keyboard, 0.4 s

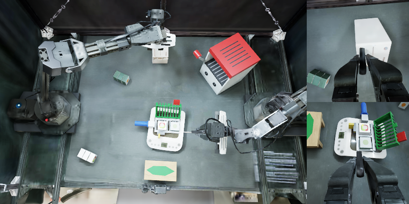R 166 848 146, -76 63 13, 6 -12 99, 9. L 3 840 518, -2 92 39, 100 2 -1, 10. Camera 990, 0 95 30, 100 0 0

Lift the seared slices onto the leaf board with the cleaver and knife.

R> x9 L> d1 r21 s13 x10
